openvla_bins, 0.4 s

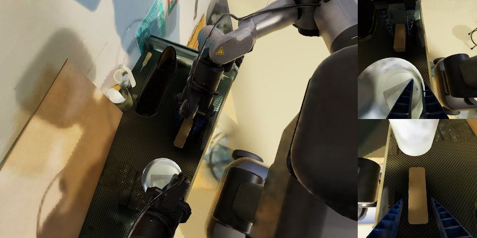R 25 25 768, -26 80 54, -92 -38 12, 51. L -3 184 666, 30 -41 86, 90 42 -11, 14. Camera 777, 0 -31 -95

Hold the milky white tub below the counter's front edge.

132 114 116 128 129 128 130 126 133 115 129 129 127 50
